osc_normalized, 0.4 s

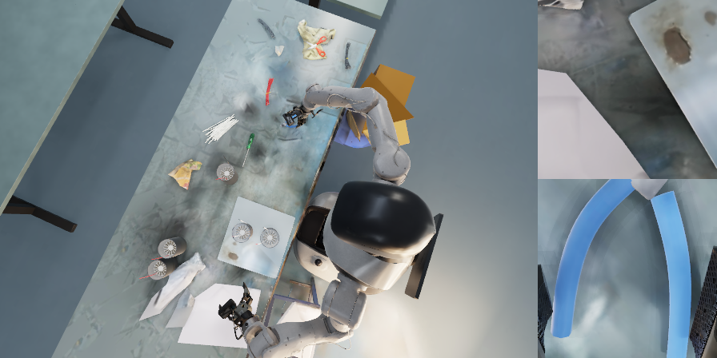R 418 -474 11, 27 35 -90, 78 -62 0, 75. L 352 446 243, 75 -30 -59, -39 -92 -3, 121. Camera 319 90 1424, 7 -14 -99, -92 -39 -1

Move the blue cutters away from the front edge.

[0.005, 0.005, 0.066, -0.017, -0.007, -0.068, 0.17, 0.000, 0.000, 0.000, 0.000, 0.000, 0.000, -1.00]
